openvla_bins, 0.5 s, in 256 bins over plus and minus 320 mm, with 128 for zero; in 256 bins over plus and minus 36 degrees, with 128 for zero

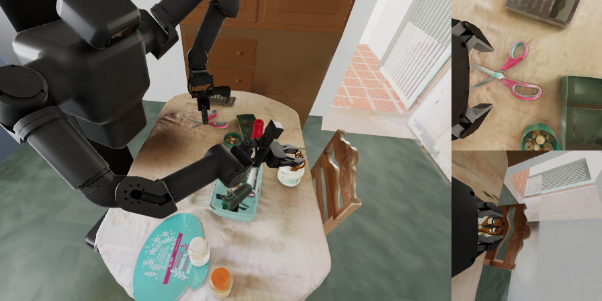R 254 19 765, 94 6 33, 19 71 -67, 45. L -106 -156 1065, -1 69 73, 19 71 -67, 106. Camera 695, 1 -69 -73

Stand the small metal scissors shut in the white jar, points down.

127 130 131 128 129 128 159 128 128 128 128 128 128 255
